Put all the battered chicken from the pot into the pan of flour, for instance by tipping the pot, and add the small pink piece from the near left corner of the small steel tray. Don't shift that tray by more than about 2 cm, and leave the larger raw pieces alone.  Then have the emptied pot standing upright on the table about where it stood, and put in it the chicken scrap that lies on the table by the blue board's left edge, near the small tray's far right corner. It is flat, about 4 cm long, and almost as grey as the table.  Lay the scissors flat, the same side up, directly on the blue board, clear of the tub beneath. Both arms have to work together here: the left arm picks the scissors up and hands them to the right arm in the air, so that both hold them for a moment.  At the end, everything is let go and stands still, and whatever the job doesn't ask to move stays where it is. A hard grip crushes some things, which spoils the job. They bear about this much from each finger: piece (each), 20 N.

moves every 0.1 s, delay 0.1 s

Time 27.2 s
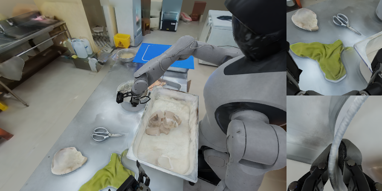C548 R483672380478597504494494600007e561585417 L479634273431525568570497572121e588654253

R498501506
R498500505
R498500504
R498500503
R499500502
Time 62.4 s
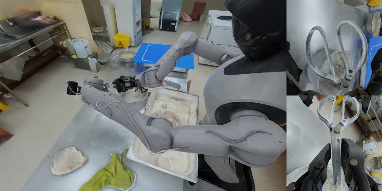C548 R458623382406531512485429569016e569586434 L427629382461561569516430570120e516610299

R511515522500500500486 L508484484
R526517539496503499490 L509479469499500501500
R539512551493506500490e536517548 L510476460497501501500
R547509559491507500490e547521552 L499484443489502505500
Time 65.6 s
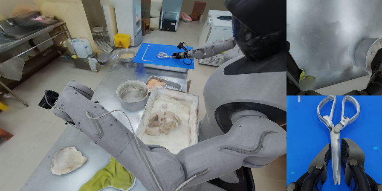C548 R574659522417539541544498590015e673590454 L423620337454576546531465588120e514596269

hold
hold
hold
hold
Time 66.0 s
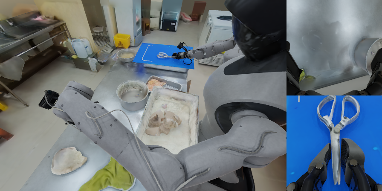C548 R574659522417538541544498590015e673590454 L423619337454576546531465588120e514596269

R500500500500500500536
R500499500500500500536
R500500500500500500530
R500500500500500500510
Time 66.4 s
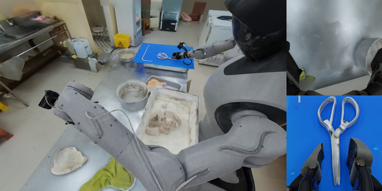C548 R574659522417538541544498590049e673590454 L423619337454576546531465588120e514596268

R502492499
R504485498
R506472498
R508463497
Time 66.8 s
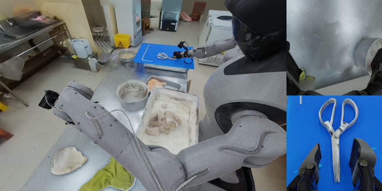C548 R576655521417539540543498590050e676588451 L423619337454576546531465588120e514596268

R511454496
R514451495
R511462497
R508474498
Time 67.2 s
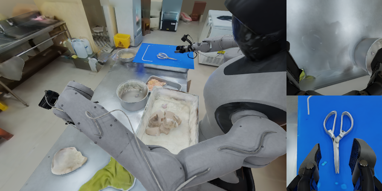C548 R580638520417539541544498590050e682584445 L423619337454576546531465588120e514596268

R503488498
R501494499
hold
hold
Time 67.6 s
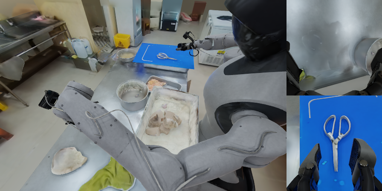C548 R581635519417539541544498590050e684583443 L423619337454576546531465588120e514596268

hold
hold
hold
hold
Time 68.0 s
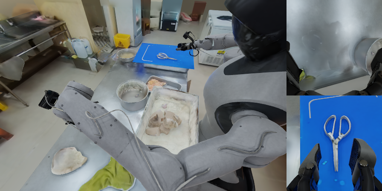C548 R581635519417538541544498590050e684583443 L423619337454576546531465588120e514596268

hold
hold
hold
hold
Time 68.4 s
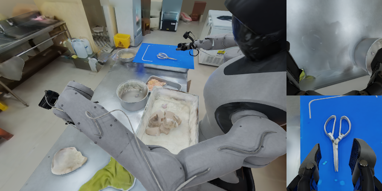C548 R581635519417538541544498590050e684583442 L423619337454576546531465588120e514596268

hold
hold
hold
hold
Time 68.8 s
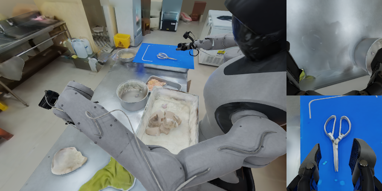C548 R581635519417538541544498590050e684583442 L423619337454576546531465588120e514596268

done
